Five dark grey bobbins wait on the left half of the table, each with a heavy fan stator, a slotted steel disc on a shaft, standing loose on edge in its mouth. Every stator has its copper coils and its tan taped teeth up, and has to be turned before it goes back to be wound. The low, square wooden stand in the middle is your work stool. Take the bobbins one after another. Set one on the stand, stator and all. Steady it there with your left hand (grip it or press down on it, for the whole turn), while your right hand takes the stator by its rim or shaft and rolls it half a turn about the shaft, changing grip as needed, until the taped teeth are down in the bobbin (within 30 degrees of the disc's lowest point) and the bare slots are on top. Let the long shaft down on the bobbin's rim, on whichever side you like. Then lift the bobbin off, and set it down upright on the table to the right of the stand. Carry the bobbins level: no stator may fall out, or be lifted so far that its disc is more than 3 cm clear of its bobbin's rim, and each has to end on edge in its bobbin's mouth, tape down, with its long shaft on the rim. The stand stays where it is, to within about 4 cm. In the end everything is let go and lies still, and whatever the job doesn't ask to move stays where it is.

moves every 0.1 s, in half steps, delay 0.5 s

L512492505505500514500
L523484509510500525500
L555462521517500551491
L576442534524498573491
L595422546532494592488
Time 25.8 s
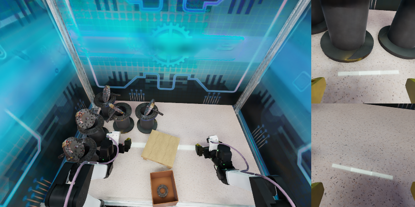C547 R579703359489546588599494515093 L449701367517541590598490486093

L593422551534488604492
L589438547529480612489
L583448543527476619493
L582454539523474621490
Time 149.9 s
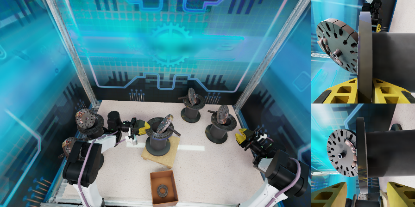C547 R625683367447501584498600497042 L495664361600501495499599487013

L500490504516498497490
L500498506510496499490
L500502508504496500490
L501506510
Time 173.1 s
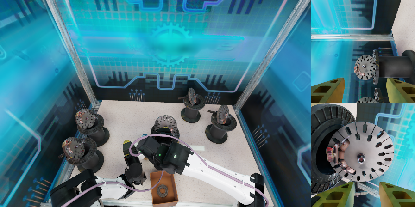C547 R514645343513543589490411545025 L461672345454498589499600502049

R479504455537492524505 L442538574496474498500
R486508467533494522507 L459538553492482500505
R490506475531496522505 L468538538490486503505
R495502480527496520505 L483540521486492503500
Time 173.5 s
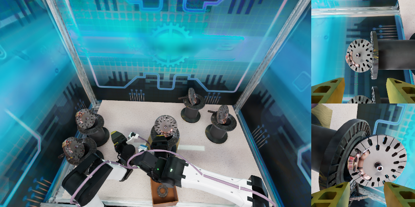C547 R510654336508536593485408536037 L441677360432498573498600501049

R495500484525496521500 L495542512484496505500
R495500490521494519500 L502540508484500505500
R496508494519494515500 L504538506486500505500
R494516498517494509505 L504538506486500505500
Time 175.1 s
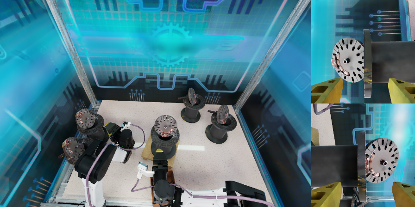C547 R507664328499501600501400501053 L429682374419500559499600499053

R494500500
hold
hold
hold
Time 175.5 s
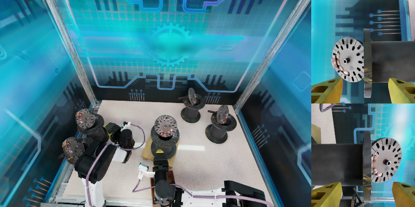C547 R507666328498501600498400501053 L429682374419500559499600499053

hold
R504498508 L488502501500498500500
R511498515500506500500 L476506503500494500500
R520498531500510500500 L456508505500488500500
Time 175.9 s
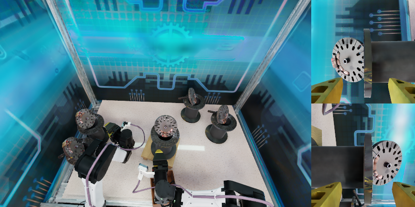C547 R506667328496501600497400501053 L429682374419500559499600499053

R524496541500514500500 L438508508502484500500
R525496545500516500500 L436500508504482498500
R523492545500514502500 L444494507504486498500
R516486539500512504500 L462490508504490500492
R512482535502510504500 L474494506502494500492
R506484526500508502492 L484498505500498500493
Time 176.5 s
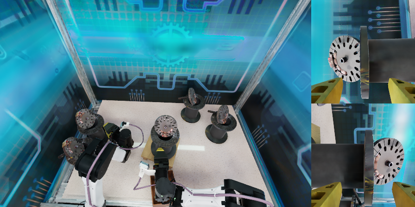C547 R509667331499501600497400501053 L425683374417500556499600498053

R499488518500506502492 L488498505
R497488512500502502494 L492498504
R497488510 L494498504
R496488508 L496496504
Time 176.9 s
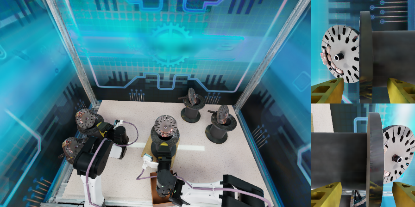C547 R514667338508501600497400501053 L417683375412500548499600500048

R496488508 L496498504
R496488508 L496496504
R496488508 L496498504
R496488508 L498498504
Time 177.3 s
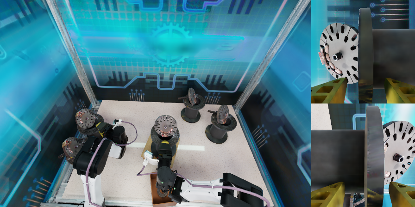C547 R515667340510501600497400501046 L416683375412500547499600500044

R496488508 L498498504
R498492506 L498498504
R500494504 L498498504
R502496504 L498498504
R502496502 L498498504
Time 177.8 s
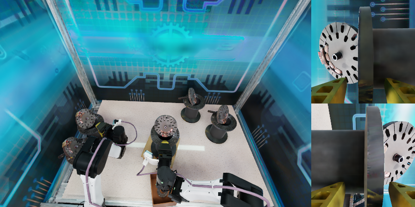C547 R515667340510501600497400501046 L415683375412500547499600500044

R502496502 L498498502
hold
hold
hold
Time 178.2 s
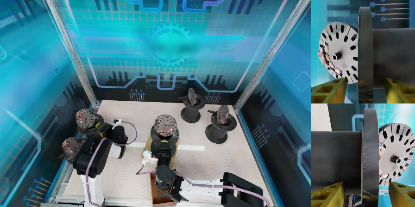C547 R514666341510501600497400502046 L415683375412500547499600500044

hold
hold
R502498500500502500476 L500498500500498500476
R502496500500502500476 L500496500500498500476
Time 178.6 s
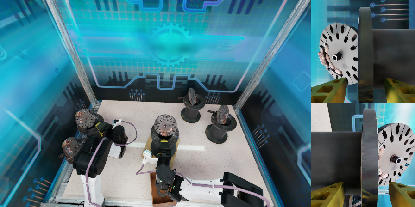C547 R514666341510501600497400502046 L415683375412500547499600499044

R502496500500502500467 L500494498500498500467
R502498498500502500478 L500494496502498500479
R502498498500502498488 L500496494500496500488
R500500496500500496489 L502496494498496500488
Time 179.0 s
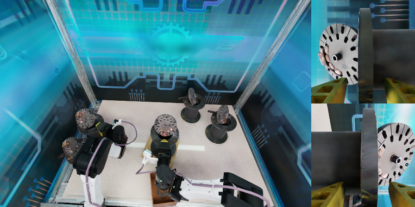C547 R514666341510501599497400502040 L415683375412500548499600499038

R500500496500500496489 L502496494500496500488
L500496494
L502496496
R500498496 L502494498
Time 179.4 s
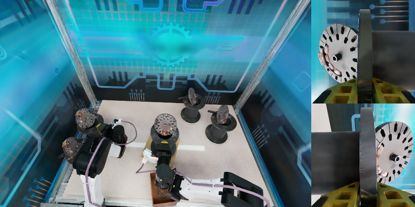C547 R514666342510501599499400501013 L415683376412500548500600500013

R500496496 L502494496
R500490498 L502488496
R500486498 L502484496
R500476496 L502474496
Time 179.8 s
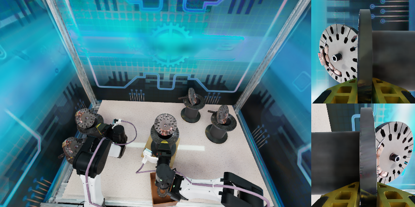C547 R514666342510501599499400501013 L415683376412500548500600500013

R500466496 L502464496
R502458496 L502456496
R504450496 L502448496
R506448496 L502446496
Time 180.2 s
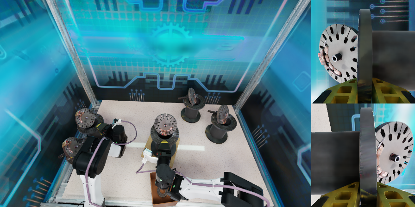C547 R514666342510501599499400501013 L415683376412500548500600500013

R508446494 L502446496508498502490
R508448494504502506490 L500448496512496501490
R510448493504502508490 L500450496514496499490
R510450493504502508490 L500450496514496499490
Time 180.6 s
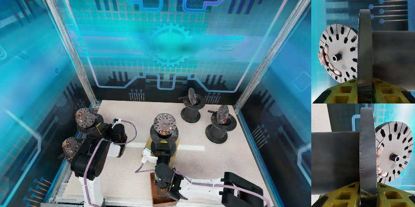C547 R513665342510502599497400502013 L415682376412502548500600496013

R510450493504502508490 L500450496514496499490
R510450493507502510490 L500450496516496499490
R510452493507502510490 L500452496518496499490
R510452493507502510490 L500454498520496499490
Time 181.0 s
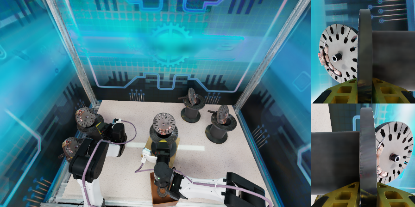C547 R513664342510503599494400504013 L415682376413503549500600493013

R510456493507502512490 L500458498522496497490
R508458496507502516490 L500460498526496494490
R506462498509502519490 L500462498528496492490
R504464498509504523490 L500462500528496492490
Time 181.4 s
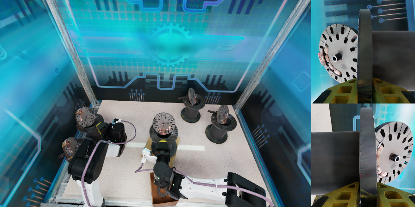C547 R513664342509504599493400504013 L415681376413504549498599490013

R502466500510504525490 L502464502528498492490
R502466500510504525490 L502468506526500492490
R502466500510502525490 L502476506524502493490
R500468500509500523490 L502484506518504495490
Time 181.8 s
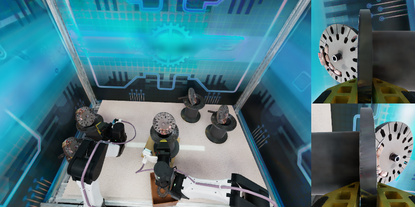C547 R514663342509505599486401506013 L415680375413503548496599486013

R498468500509500523490 L504494506512504497490
R496470502509498523490 L504500506504504498490
R496472500507498520490 L502504506
R496478500505498516490 L502508508496504500490
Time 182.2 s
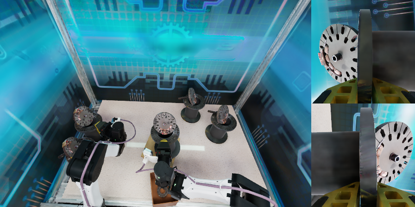C547 R515663342511504599486401506013 L414677374411501546497600491013

R496486500505498512490 L502508508494504502490
R496494500502498506490 L504508508492504502490
R494500502 L504508508494504502490
R494502502 L502508506494504502490
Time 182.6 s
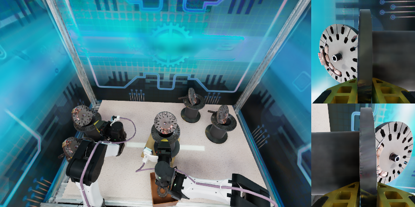C547 R515661342512503599490401504013 L414675374411500545500600500013

R494502500 L502508506494504502490
R494502500 L502508504494502502490
R494502502 L502508504494502502490
R494502500 L500508502
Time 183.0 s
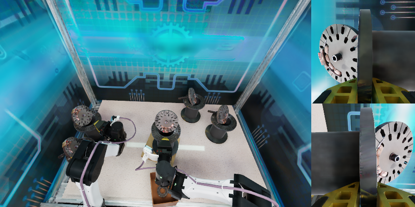C547 R515658342512502599496400502013 L414675374411500545500600501013

R494502500 L500508500
R496502500 L500508500
R496502500 L500508500
R496502500 L500508500
R496502500 L500508500
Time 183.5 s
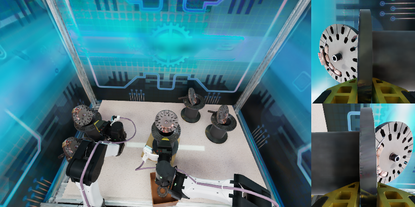C547 R515658342512502599496400502013 L415674375411500546500600500013

L500508500
L500506500
L500506500
L500506500
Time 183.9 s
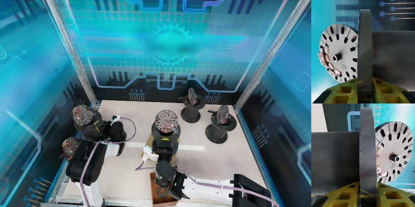C547 R515658342512502599496400502013 L415675375411500546499600499013

L500506500
L500506500
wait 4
R516500503500504502490 L512488501500504500490
R532498504500506502490 L522476503500506500490
R564498504500512502490 L554464503500516500490
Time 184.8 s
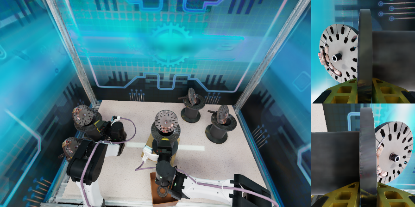C547 R515658342512502599496400502013 L415675375411500546499600498013

R594498500500516502490 L582450503502524498490
R634500494500524500490 L614432497506532498490
R664500488500532502490 L632418488510538495490
R675504484500536502490 L633410476514538493490
R677512475500538502490 L626414464514536493490
R673526470498540498490 L616424455512532491490
R666538468498540496490 L609432449510530493490
